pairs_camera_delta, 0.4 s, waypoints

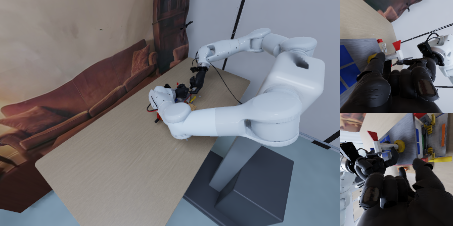R 138 -159 1040, -31 57 76, 17 -75 63, 34, tips 5 -128 191, 5 -169 193, -6 -136 119, 4 -135 105, 26 -135 103. L 70 -152 1043, -11 -16 98, 99 -10 10, 11, tips 23 141 186, 22 164 183, -2 143 106, 14 142 90, 40 133 86. Camera 843, 0 -67 -75

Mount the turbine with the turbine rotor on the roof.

R: position x=+9 y=-24 z=+13 rotation rx=-2.6 ry=+6.6 rz=+2.8 grip=+2 thumb thumb_x=+0 thumb_y=+0 thumb_z=+0 index index_x=+0 index_y=+0 index_z=+0 | L: position x=+0 y=+2 z=+2 rotation rx=-0.1 ry=+0.0 rz=-0.1 grip=-11 thumb thumb_x=+0 thumb_y=+0 thumb_z=+0 index index_x=+0 index_y=+1 index_z=+0 little little_x=+0 little_y=+0 little_z=+0
